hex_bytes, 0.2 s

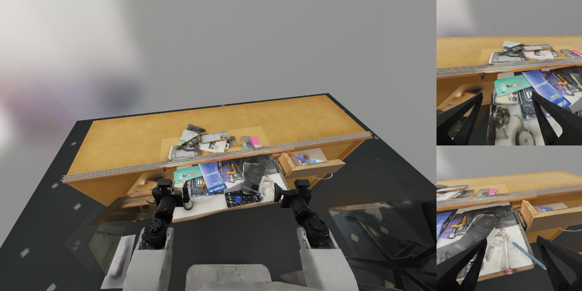R 293 618 282, -2 38 92, 100 3 0, 89. L -182 603 283, 2 34 94, 100 -2 -2, 89. Base. Camera 725, 0 77 63, 100 0 0

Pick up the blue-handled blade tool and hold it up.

80080080080080080003080080080080080080001E8808187EE
